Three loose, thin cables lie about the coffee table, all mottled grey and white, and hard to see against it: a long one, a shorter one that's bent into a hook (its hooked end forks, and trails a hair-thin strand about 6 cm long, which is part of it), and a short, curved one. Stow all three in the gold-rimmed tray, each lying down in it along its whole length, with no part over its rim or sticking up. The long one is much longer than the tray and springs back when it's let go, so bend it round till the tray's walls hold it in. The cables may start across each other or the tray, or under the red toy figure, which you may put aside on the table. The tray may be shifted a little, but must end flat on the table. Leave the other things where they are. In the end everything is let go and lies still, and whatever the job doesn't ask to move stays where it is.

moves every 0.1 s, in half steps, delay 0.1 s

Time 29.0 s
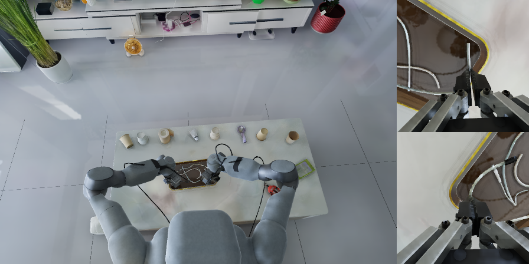C564 R523855341499600500430500571003e594732313 L459855338500600499427499432003e396727302

R492504506499508501498 L509502508500492500498
R497504503 L507500504
L504500501
hold
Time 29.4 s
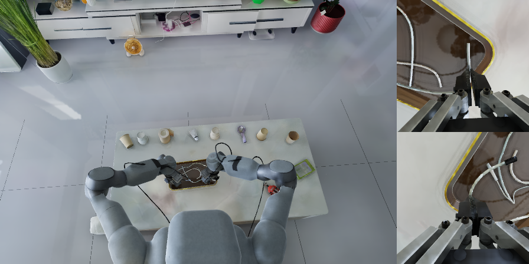C564 R522855342499600499433500574003e593733313 L460856339500600499430499429003e396728303

L504502501
hold
hold
hold
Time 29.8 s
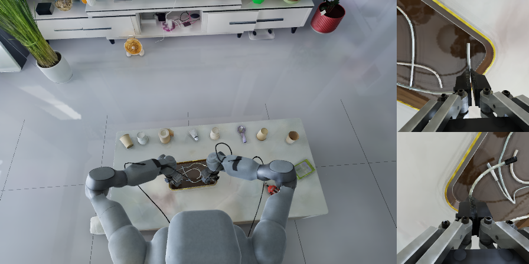C564 R522856342499600499433500574003e593733313 L461856339500600499430499429003e397729303

hold
R499516499 L500516500
R499532499 L500530500501502499498
R501540496 L498540496
R504542496 L497540494
R504532498 L498532496
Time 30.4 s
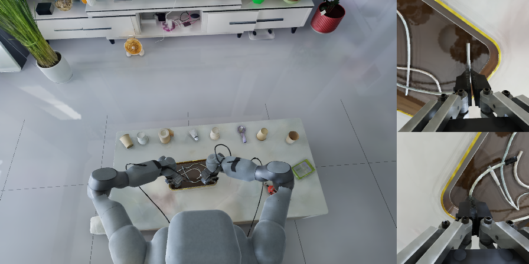C564 R521861342498600499433499575003e591736313 L461862339501600500430501429003e398731303

R504524498 L497524500
R504512501501498499514 L497512500500500500514
R504506498501498499514 L497506500500500500514
R501502499500500500511 L500502500500500500511
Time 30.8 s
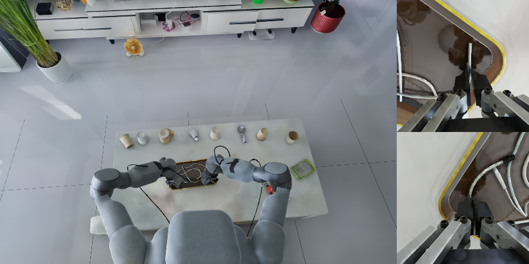C564 R521865342499600499433500574009e590738312 L461865339501600500430500429009e400734303

hold
hold
hold
hold
R501468501 L500468500
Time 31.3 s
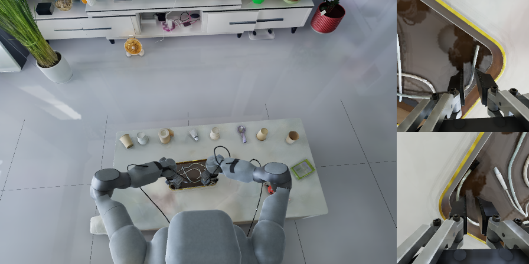C564 R521866342499600499433500574016e590738312 L461866339501600500430500429016e399733303

R501436501 L500436500
R509406502501500501540 L489406503503500500540
R518392498501498501540e556452486 L477392498501502499540e444450473
R527386497501498501540e560452482 L471388496501502499540e440452464
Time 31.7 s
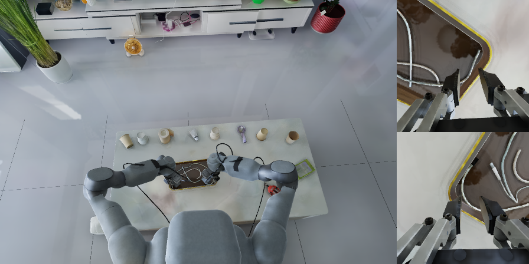C564 R524852341499600499433500575037e596732312 L459852338500600499430500429036e394727301

R521386498501498501540 L474388498501500499540
R510430501501500501540 L489430500501500499540
R497474503501500501530 L499474504501500499530
R500498497500500500515 L500498497500500500515
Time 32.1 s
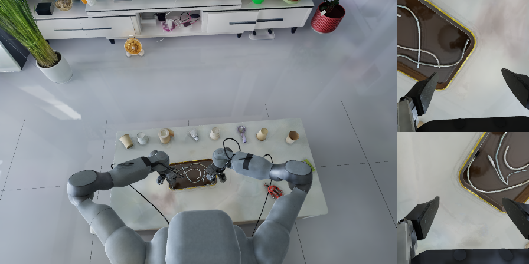C564 R528836341499600500433499574090e604724309 L455836338501600500430501429090e386719296

R501500499500500500505 L499500499500500500505
hold
hold
hold
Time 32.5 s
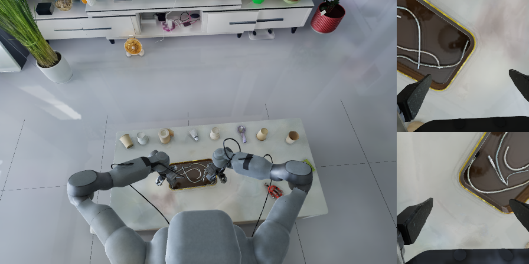C564 R528835341499600500433499574100e605724309 L455836337501600500430501429100e386719296

hold
hold
hold
hold
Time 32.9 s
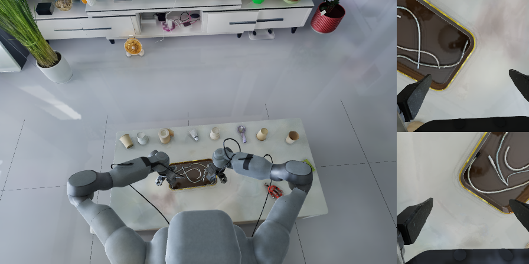C564 R528836341499600500433499574100e605724309 L455836337501600500430501429100e385719296

hold
hold
hold
hold
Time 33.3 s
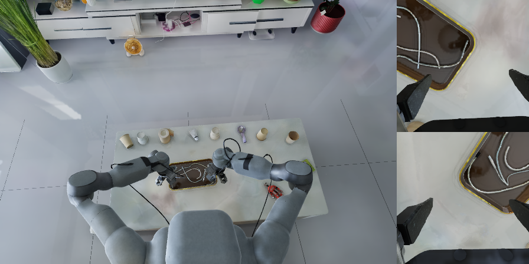C564 R528836341499600500433499574100e605724309 L455836337501600500430501429100e385719296

hold
hold
hold
hold
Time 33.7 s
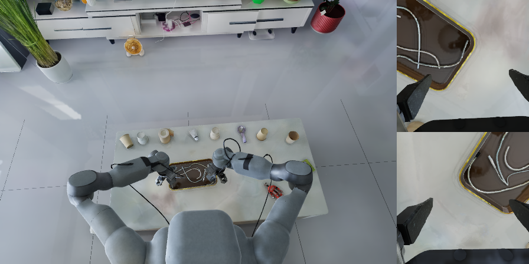C564 R528836341499600500433499574100e605724309 L455836337501600500430501429100e385719296

done
